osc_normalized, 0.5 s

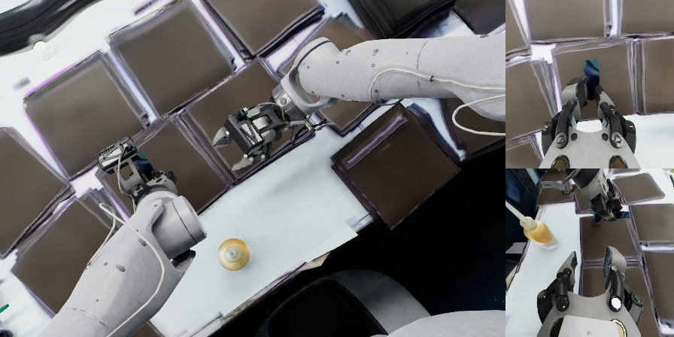R 478 -13 132, 0 89 -46, 100 0 0, 49. L 543 131 84, 60 -3 -80, -4 -100 1, 11. Camera 281 63 963, 17 -12 -98, -57 -82 0

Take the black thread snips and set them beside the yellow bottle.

[0.000, 0.000, 0.000, 0.000, 0.000, 0.000, 0.17, -0.084, -0.088, 0.046, 0.001, 0.010, -0.575, 1.00]
